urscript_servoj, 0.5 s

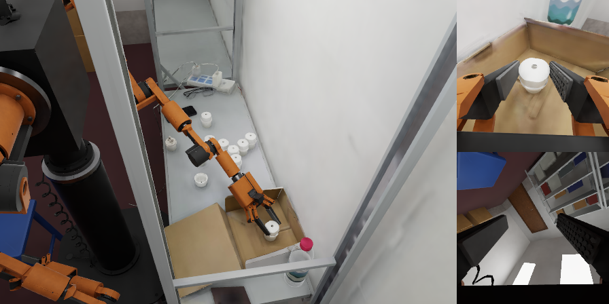R joints 73 -95 -68 -73 6 142 34, -199 -212 80, -90 44 -5, -40 -76 51, 73. L joints -115 -116 148 -38 0 17 -11, 585 -214 64, 47 -67 -57, -82 -57 1, 46. Camera 331 -744 1008, 13 68 -72, 98 -18 1
servoj([1.2757, -1.6543, -1.1820, -1.2664, 0.1101, 2.4827, 0.5870]) # right
rq_move(0) # right
servoj([-2.0069, -2.0182, 2.5879, -0.6622, -0.0033, 0.3048, -0.1890]) # left
rq_move(94) # left

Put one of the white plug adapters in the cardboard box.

servoj([-2.0206, -2.0152, 2.6308, -0.6126, 0.0257, 0.2530, -0.2598]) # left
rq_move(138) # left
